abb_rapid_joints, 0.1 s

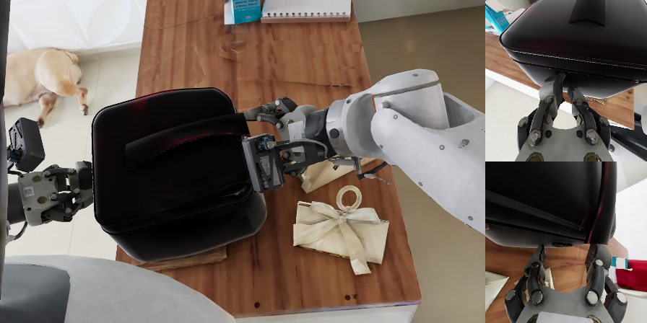R joints -34 -32 30 -104 -90 -42 -18, 421 -69 103, 18 87 -46, 70 22 68, 76. L joints 104 -43 -94 -125 44 -37 -23, 348 151 100, 48 -80 -35, -86 -51 -1, 4. Camera -7 -202 703, 54 20 -82, 11 -98 -16
T_ROB_R: MoveAbsJ [-33.7,-32.4,30.3,-103.6,-89.7,-41.9,-17.9], vmax, fine, tool0;
T_ROB_R: g_MoveTo 76.0;
T_ROB_L: MoveAbsJ [104.3,-42.8,-93.7,-125.0,44.0,-36.9,-22.8], vmax, fine, tool0;
T_ROB_L: g_MoveTo 3.6;

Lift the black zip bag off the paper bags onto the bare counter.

T_ROB_R: MoveAbsJ [-33.8,-32.6,30.3,-105.6,-88.2,-42.5,-17.4], vmax, fine, tool0;
T_ROB_R: g_MoveTo 75.0;
T_ROB_L: MoveAbsJ [104.5,-42.5,-93.7,-126.1,42.7,-37.1,-23.1], vmax, fine, tool0;
T_ROB_L: g_MoveTo 3.0;
